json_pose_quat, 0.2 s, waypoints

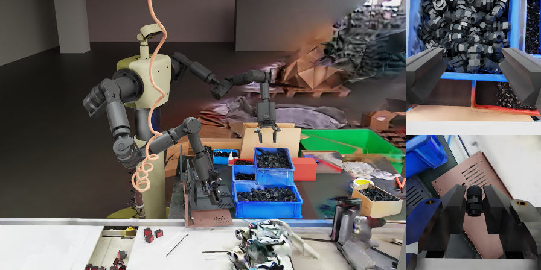R 499 -360 96, 36 -6 -93, -15 -99 0, 18. L 622 121 203, 18 -37 -91, -95 -31 -6, 57. Camera 949 -1738 917, -32 88 -34, 94 34 0
{"right": {"position": [0.499, -0.360, 0.096], "rotation": [0.015, 0.980, -0.072, 0.183], "gripper": 0.018}, "left": {"position": [0.622, 0.121, 0.203], "rotation": [0.098, 0.787, -0.579, 0.187], "gripper": 0.057}}

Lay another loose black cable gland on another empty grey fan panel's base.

{"right": {"position": [0.501, -0.359, 0.092], "rotation": [0.015, 0.980, -0.073, 0.183], "gripper": 0.000}, "left": {"position": [0.623, 0.121, 0.198], "rotation": [0.098, 0.785, -0.583, 0.187], "gripper": 0.044}}
